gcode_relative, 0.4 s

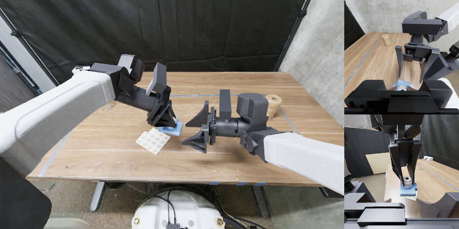R 378 -44 140, 24 96 -17, 97 -25 -6, 74. L 409 3 171, 1 -86 -50, -100 -2 1, 28. Camera 102 4 533, 68 0 -73, -2 -100 -2

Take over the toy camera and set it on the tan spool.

T1 G91 G1 X4.0 Y10.0 Z-1.5 A-0.2 B0.1 C-0.1 S73.9
T2 G91 G1 X0.0 Y0.0 Z0.0 A0.0 B0.0 C0.0 S0.0
